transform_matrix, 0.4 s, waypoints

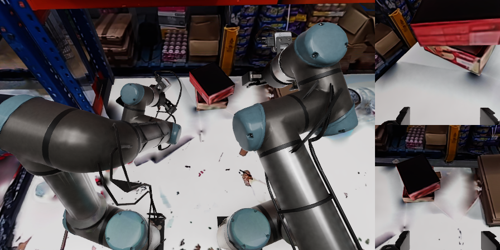R 375 -238 428, 50 0 -86, 2 -100 1, 87. L 569 77 121, 52 -35 -78, -75 -62 -23, 87. Camera -103 -7 950, 54 0 -84, -2 -100 -1
right matrix: 0.865 0.020 0.502 0.375 0.020 -1.000 0.005 -0.238 0.502 0.006 -0.865 0.428; gripper: 0.087
left matrix: 0.401 -0.751 0.525 0.569 -0.706 -0.618 -0.345 0.077 0.584 -0.232 -0.778 0.121; gripper: 0.087

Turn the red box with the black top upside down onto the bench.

left matrix: 0.155 -0.822 0.548 0.626 -0.787 -0.438 -0.435 -0.017 0.598 -0.364 -0.715 0.123; gripper: 0.088
